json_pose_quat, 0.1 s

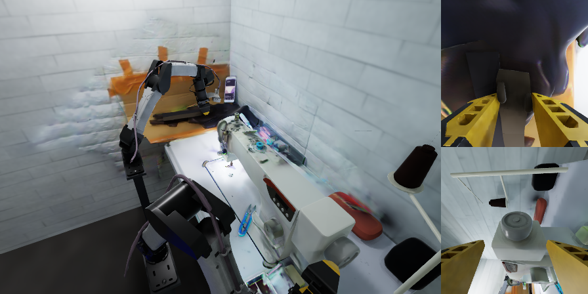R 312 -540 169, 98 21 4, 4 2 -100, 93. L 444 448 62, 16 -5 -99, -23 -97 1, 46. Camera 19 -639 680, 35 72 -60, 90 -43 0
{"right": {"position": [0.312, -0.540, 0.169], "rotation": [0.565, -0.537, 0.438, -0.448], "gripper": 0.093}, "left": {"position": [0.444, 0.448, 0.062], "rotation": [0.016, 0.990, -0.114, 0.083], "gripper": 0.046}}

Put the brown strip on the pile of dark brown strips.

{"right": {"position": [0.312, -0.539, 0.169], "rotation": [0.565, -0.538, 0.438, -0.447], "gripper": 0.094}, "left": {"rotation": [0.015, 0.990, -0.114, 0.084]}}
